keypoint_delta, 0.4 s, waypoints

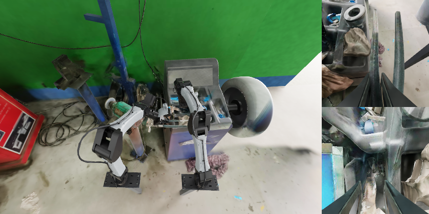R 179 743 594, 26 95 18, 7 16 -98, 33. L 45 696 433, 79 62 0, 1 -2 -100, 17. Camera 1676, 0 79 62, 100 0 0

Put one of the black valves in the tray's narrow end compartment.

R495507504508498497508497506 L500500500500500515500500485
